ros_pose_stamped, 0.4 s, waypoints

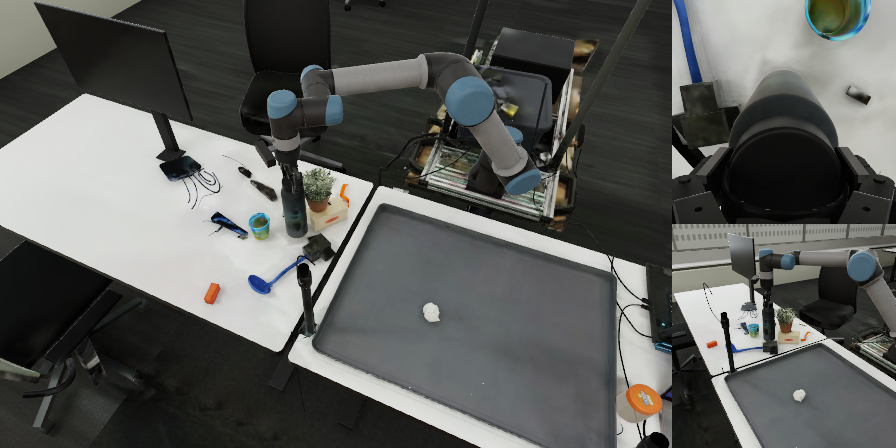R 530 -562 241, 0 1 -100, -60 -80 -1, 58. Camera 1311 -62 1138, -59 -26 -77, -41 91 0
pose: {position: {x: 0.5305, y: -0.5622, z: 0.2413}, orientation: {x: -0.949, y: 0.315, z: 0.000, w: 0.003}}
gripper: {position: 0.0580}

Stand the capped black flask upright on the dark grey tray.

pose: {position: {x: 0.5302, y: -0.5612, z: 0.3115}, orientation: {x: -0.949, y: 0.315, z: -0.002, w: 0.002}}
gripper: {position: 0.0180}
